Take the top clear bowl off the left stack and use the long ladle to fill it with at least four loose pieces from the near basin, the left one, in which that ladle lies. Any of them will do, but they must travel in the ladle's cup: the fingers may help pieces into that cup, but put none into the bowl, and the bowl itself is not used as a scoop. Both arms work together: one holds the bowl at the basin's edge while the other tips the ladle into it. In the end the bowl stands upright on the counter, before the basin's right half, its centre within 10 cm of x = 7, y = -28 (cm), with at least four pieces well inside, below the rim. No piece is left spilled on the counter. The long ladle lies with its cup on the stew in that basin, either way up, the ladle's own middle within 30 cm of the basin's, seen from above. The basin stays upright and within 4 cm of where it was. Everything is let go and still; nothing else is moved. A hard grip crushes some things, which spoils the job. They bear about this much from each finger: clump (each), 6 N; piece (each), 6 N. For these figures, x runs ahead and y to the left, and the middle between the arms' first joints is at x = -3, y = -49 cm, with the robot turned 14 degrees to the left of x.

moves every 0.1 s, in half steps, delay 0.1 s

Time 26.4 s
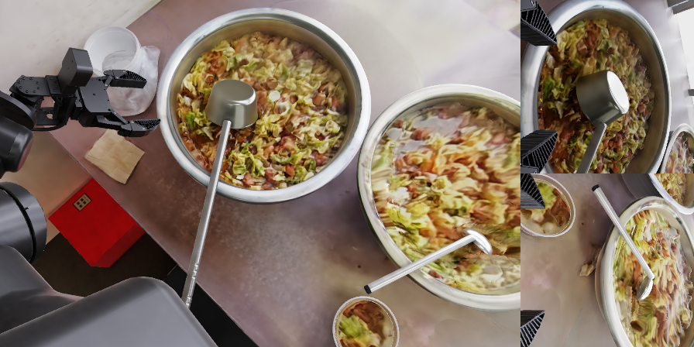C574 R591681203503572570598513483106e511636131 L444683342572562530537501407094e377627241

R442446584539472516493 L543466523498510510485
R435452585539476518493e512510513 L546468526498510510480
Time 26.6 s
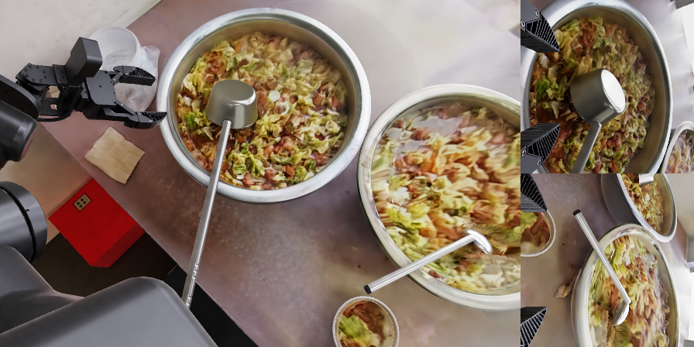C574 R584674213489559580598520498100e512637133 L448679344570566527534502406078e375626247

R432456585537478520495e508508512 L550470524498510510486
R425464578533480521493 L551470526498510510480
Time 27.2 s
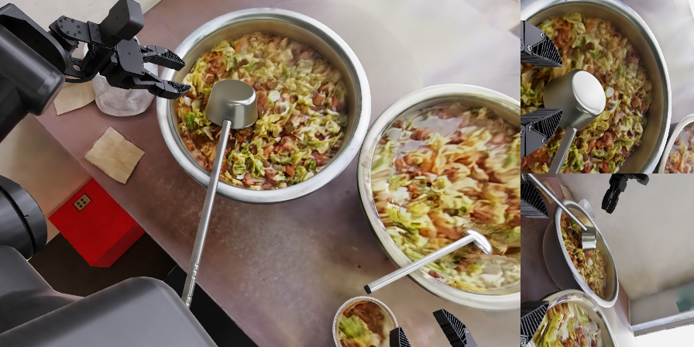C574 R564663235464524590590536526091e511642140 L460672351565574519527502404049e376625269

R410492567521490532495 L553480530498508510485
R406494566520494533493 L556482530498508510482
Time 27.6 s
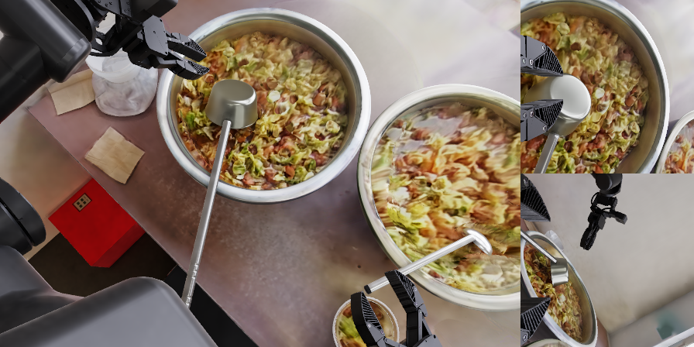C574 R544659252457496590577550540084e506644144 L472668358560579514520502402025e382621288

R402512559509496536495 L551488532498510510494
R403516557504498537493 L551490532497510511500
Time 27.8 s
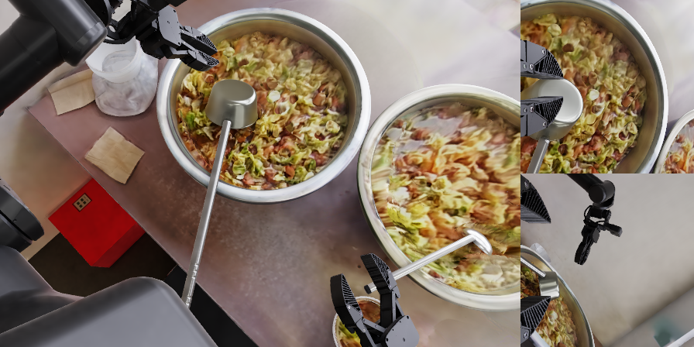C574 R535659258456487589570557543081e503644146 L477667361557581511517502401019e386618296

R441512533501500524495e489496497 L530494518498504507500e531482542
R442514532499500523500e497496491 L530494518500504506500
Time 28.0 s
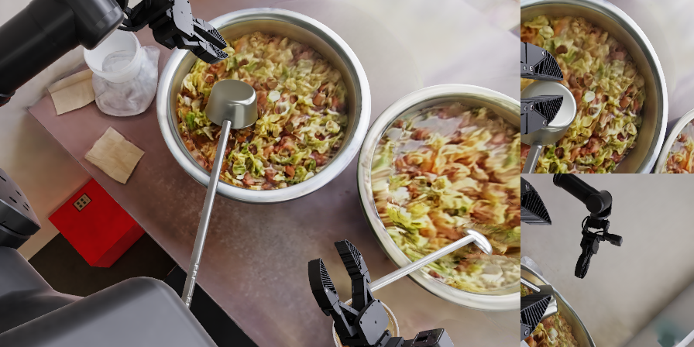C574 R527660263458481589563564543078e499644148 L481666363555583509514501401017e390615302

R424528538493500528494 L537500523497506508500
R437520529496498523495e487498501 L528496518498506507500e534486534
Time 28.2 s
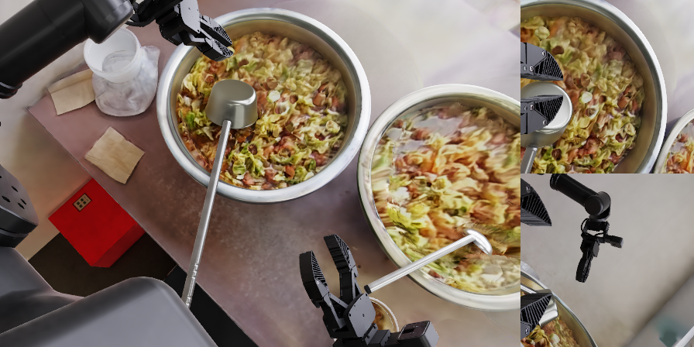C574 R522662266461479589559569542076e499643147 L484666365553584507512501401017e393614305

R440520529494500522500e493498498 L528496518500504506500
R463518518495500513495e506498492 L517500512e523492519
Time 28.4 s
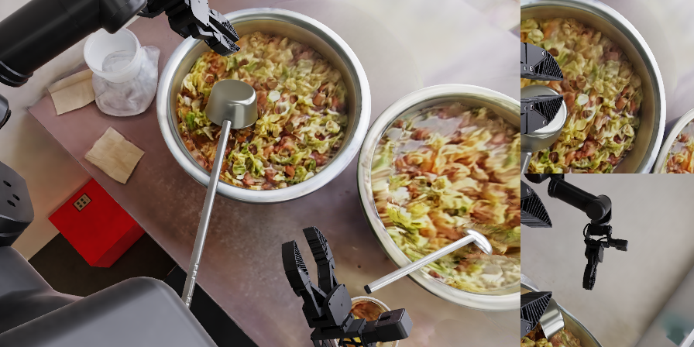C574 R516664270463477590553575541073e496643148 L487666367551586506510501401017e397613309

R438526525492500521500 L524500514498504504500
R465522516491502514500e500498494 L514502509e521494516
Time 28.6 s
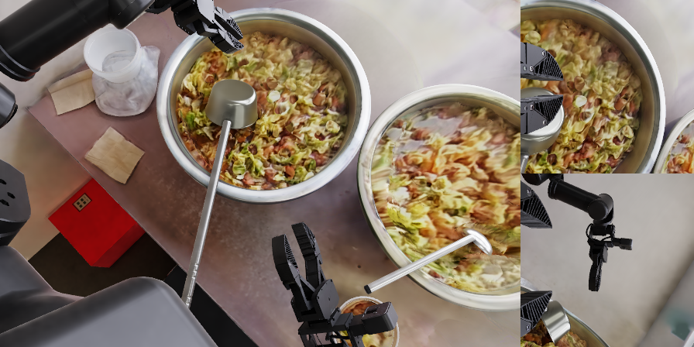C574 R511666272464477590548578539071e496643147 L489666368550586505510500400017e400612311

R441528525489502521500e492498500 L521498513500504506500
R463522516491500511500e506500495 L515500508e519496512
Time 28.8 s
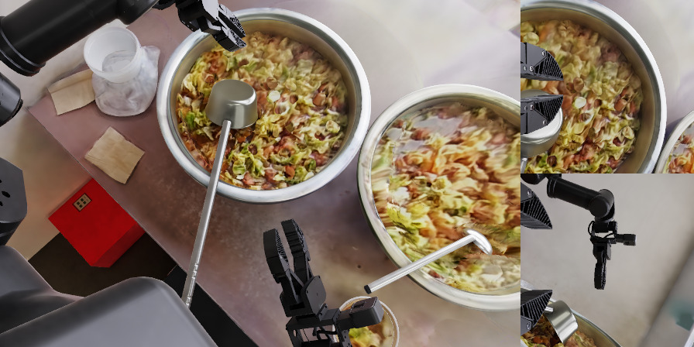C574 R507669274467478592544582536070e495643147 L490666369549587504508500400017e402611312

R441534522485500519500 L515500508
R467526514488502511500e503500497 L507502504e510500505
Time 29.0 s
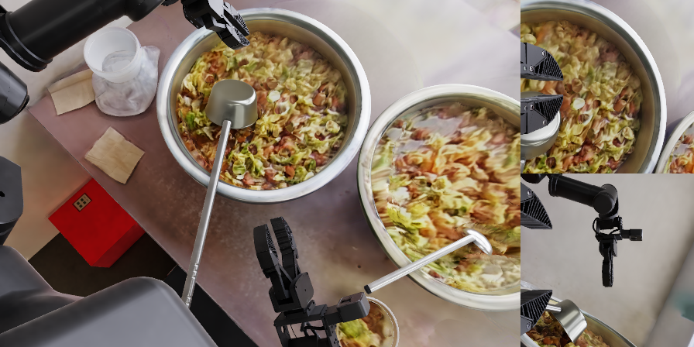C574 R503672276468480593540586532069e495643147 L492666370548588504507500400017e404611314

R443536521485502519500e496500501 L511502503499502501500
R435556525475502520492 L508500503
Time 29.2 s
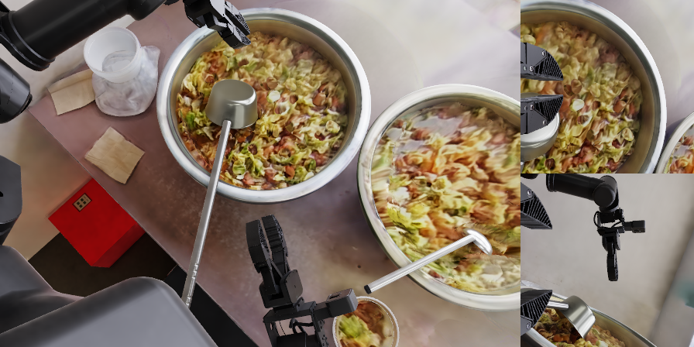C574 R499674278470482594536589529069e494642147 L492666371547588504508500400017e405611314

R447538516484500515492e494500505 L506500500e507498504
R453536517484502515494
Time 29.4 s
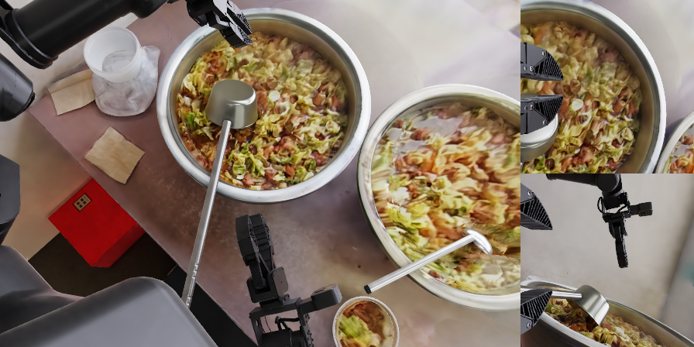C574 R493680281472489595529594520066e493642148 L493666371547588503507500400017e406610315

R450556517475502515494
R459532511484500512500e506504503 Le503500500
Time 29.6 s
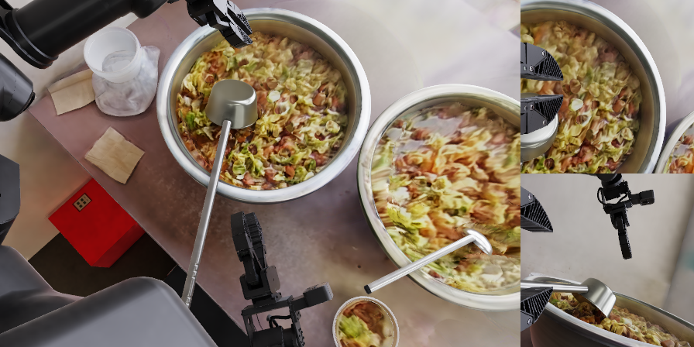C574 R489685282474494596526596513063e493643149 L493666371547588503507500400017e406610315

R467530509484500509500e517506501
R467538509484500507500
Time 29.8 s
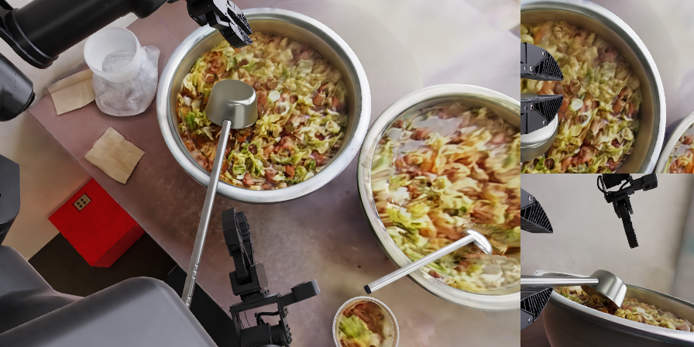C574 R485688283475499597521597507060e492643150 L493666371547588503507500400017e406610315

R463534510486500508500
R481518506491500505500e510504505
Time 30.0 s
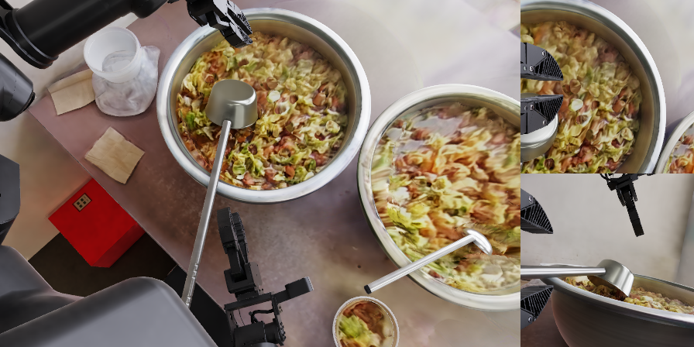C574 R482692284474504597519598501060e493643150 L493666371547588503507500400017e406610315

R493504501e517504498
hold
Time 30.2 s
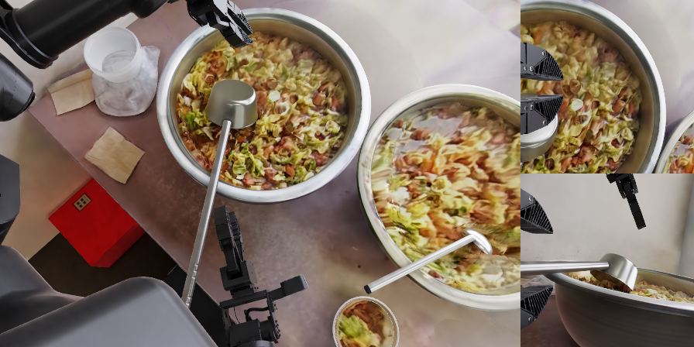C574 R480693285475506597517599499060e493643151 L493666371547588503507500400017e406610315

hold
hold
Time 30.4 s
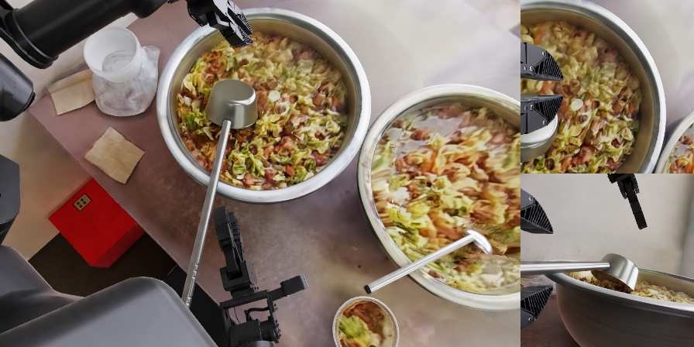C574 R480693285474506596517599499060e494643151 L493666371547588503507500400017e406610315

hold
R490508510503500509500
R481514518504502516500
R487510515502502511500e519512521 Le501498501
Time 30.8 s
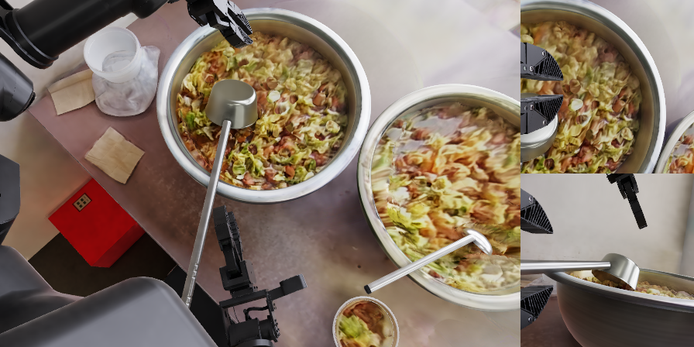C574 R479694286474504597514599500060e494644152 L493666371547588503507500400017e406610315

R478510518504500513500e527516524
R465518521505498517500
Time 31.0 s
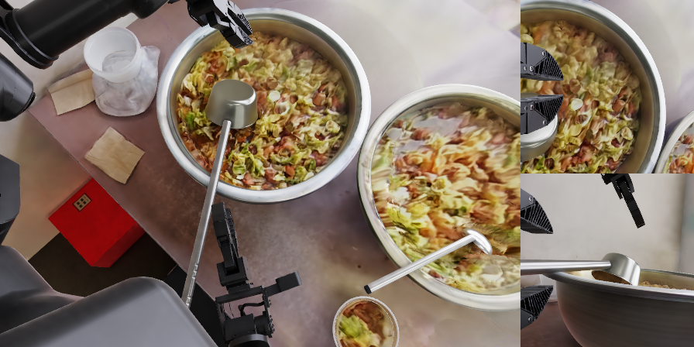C574 R478695287476502597509600501060e495645155 L494666371547588503507500400017e406610315

R454514521502498514488
R474506513500500506488e512508519 Le501498501
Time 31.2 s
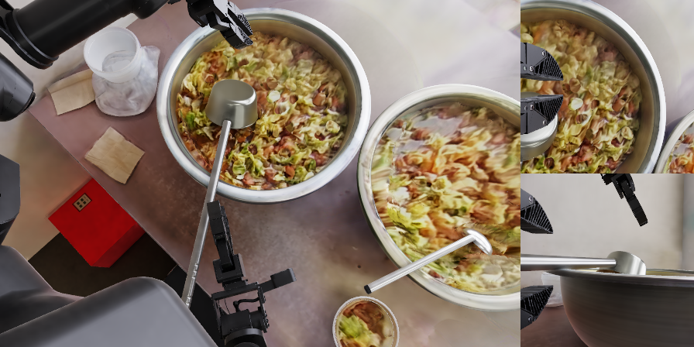C574 R474697289475499597503600502059e496646158 L494666371547588503507500400017e406610315

R476504509503500503491e521508513
R473506506503498500493
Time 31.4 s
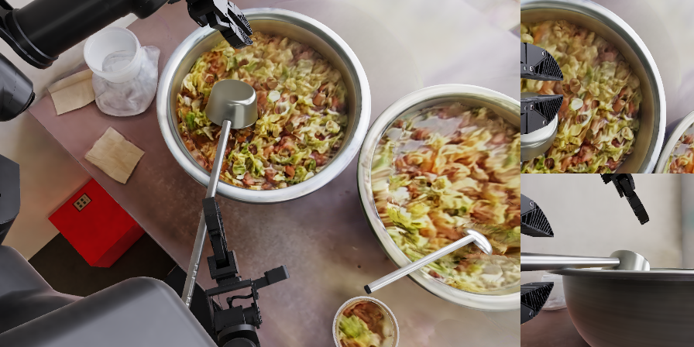C574 R472697291476498597501600502051e496647160 L493666371547588503507500400017e406610315

R469502505500498500495
R486498502500500500460
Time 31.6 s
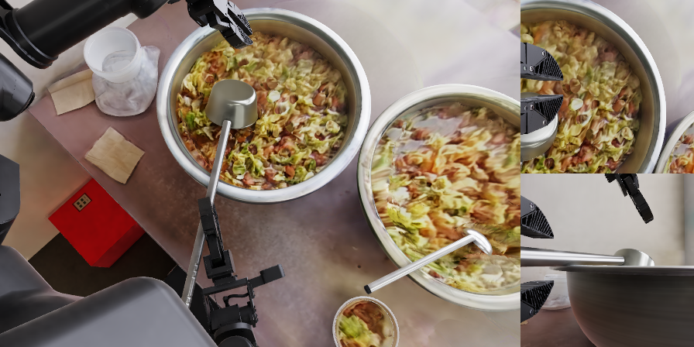C574 R470698291475497597501600503049e497648161 L493666371547588503507500400017e406610315

R494500500500500500460e513504502
R499500499500500500463e516504499
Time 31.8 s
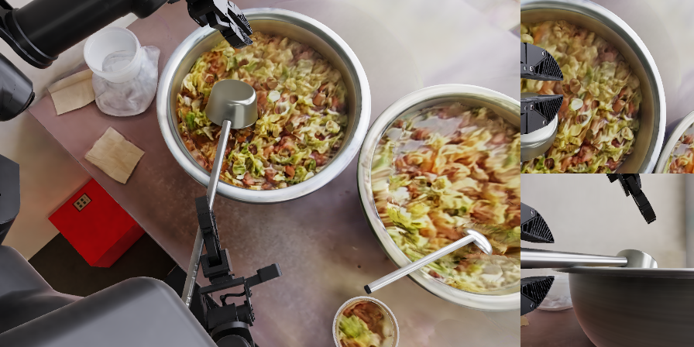C574 R468697291475497597501600503029e497648162 L493666371547588503507500400017e406610315

R497504500499498499482
R499502499500498500482
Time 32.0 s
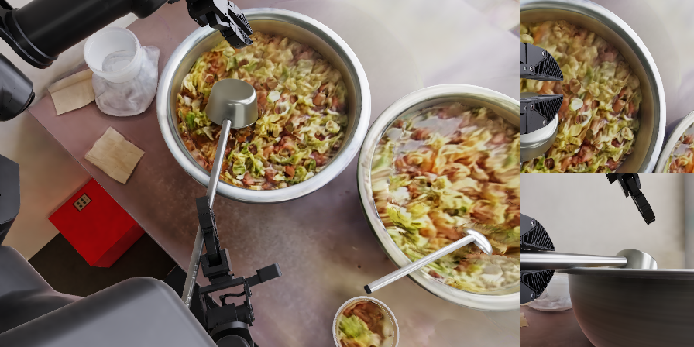C574 R468697291475497597501600503020e498648162 L493666371547588503507500400017e406610315

R499502499500498500482
R499486499496500498490 L507500499501502504500
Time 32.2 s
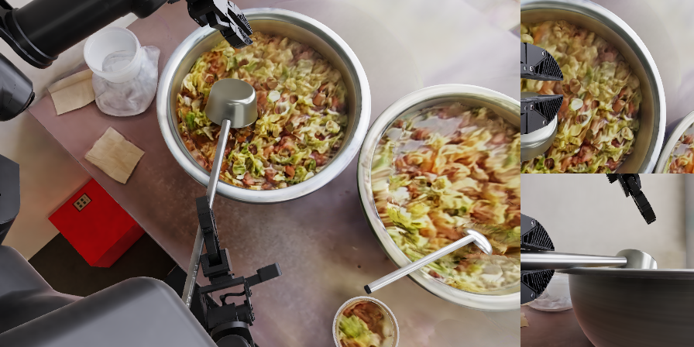C574 R468697292475497597501600503020e498648161 L493666371547588503507500400017e406610315

R499470501494500497490 L513500496503502506500
R497440503494500497490 L522502491504504507500
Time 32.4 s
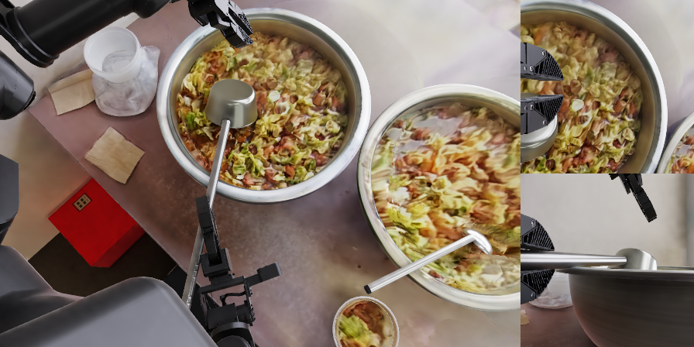C574 R468697291475500597502600500020e499648160 L494666371546589504506501400017e407610315

R498420507493500496490e530496461 L529506487507504510500
R500408511495496488490e544498468 L535508484508506512500
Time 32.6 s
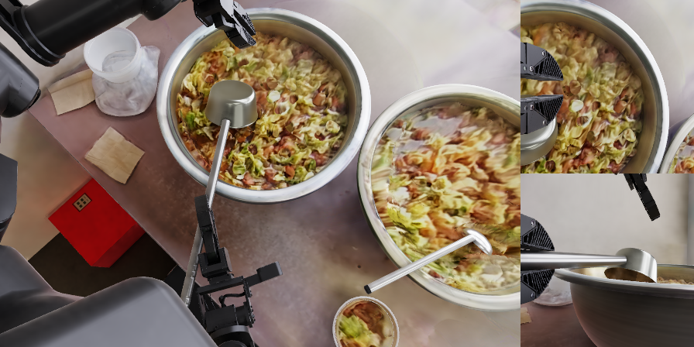C574 R468693291475506597504600495020e500647156 L496667370543590505505503400017e409610316

R499406517496492481490 L539508483507506513500
R508424523498488466490 L540510484507506513500
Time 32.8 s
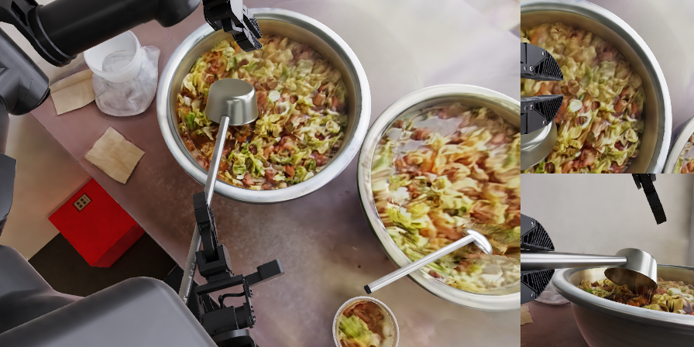C574 R468687292473512596509599491020e504647153 L499667369539592507503506400017e413610317

R516446523500486456490 L540512484508508514500
R526466525501480445490e584514529 L536516486508506514500
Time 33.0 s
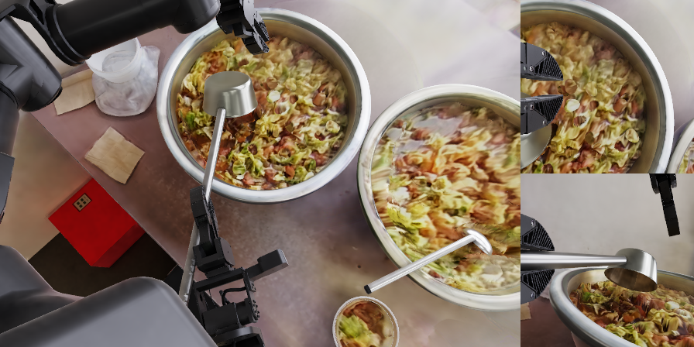C574 R469682293471518594524597489020e508647153 L503668368535593509501509400017e418610319

R530474527502478441490e595512540 L535518484508506514500
R536478530504476436490 L535518484508506514500
